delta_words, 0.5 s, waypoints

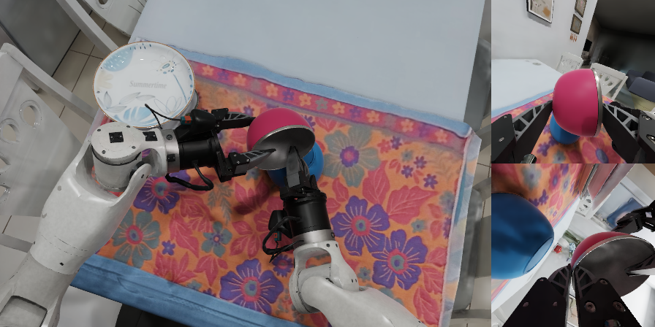R 98 814 305, -17 2 99, -56 -82 -8, 3. L 26 763 316, 93 27 25, 31 -25 -92, 67. Camera 942, 0 94 33, 100 0 0

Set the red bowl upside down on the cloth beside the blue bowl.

R right 2 up 1 near 14 tipaway 0 open 27 L left 1 close 41
